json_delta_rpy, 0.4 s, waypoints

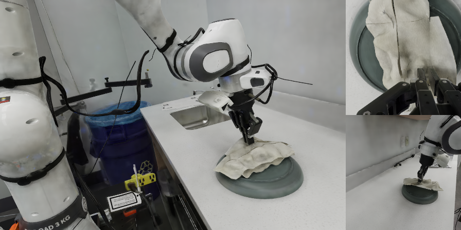R 533 45 100, 15 -1 -99, 1 100 -1, 13. Camera 187 -449 404, 23 92 -31, 94 -30 -16

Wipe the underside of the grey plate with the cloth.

{"arm": {"position": {"x": 11.9, "y": -0.1, "z": -30.8}, "rotation": {"roll": 0.3, "pitch": -0.5, "yaw": 0.5}, "grip": 0.00}}
